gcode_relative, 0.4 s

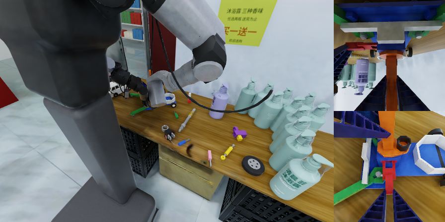R 311 -70 50, 56 42 -71, 61 -79 1, 13. L 375 -11 103, 48 -63 -60, 80 60 1, 18. Camera -279 -440 585, 69 33 -64, 44 -90 1

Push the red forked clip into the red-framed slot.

T1 G91 G1 X7.8 Y6.4 Z-0.6 A0.0 B0.0 C0.0 S0.0
T2 G91 G1 X0.0 Y0.0 Z0.0 A0.0 B0.0 C0.0 S15.3
